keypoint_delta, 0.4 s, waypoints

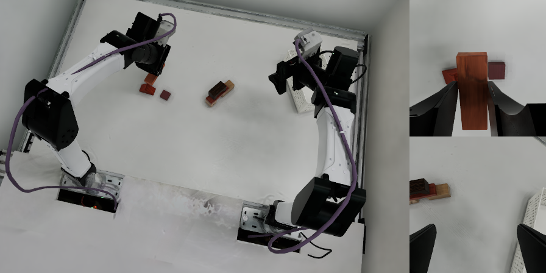R 236 764 414, -47 48 74, 85 2 53, 86. L -158 870 477, 22 88 42, 88 0 -47, 29. Camera 998, 0 96 27, 100 0 0

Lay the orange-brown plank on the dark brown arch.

R500500500496500498504500502 L661491472507498487544498486
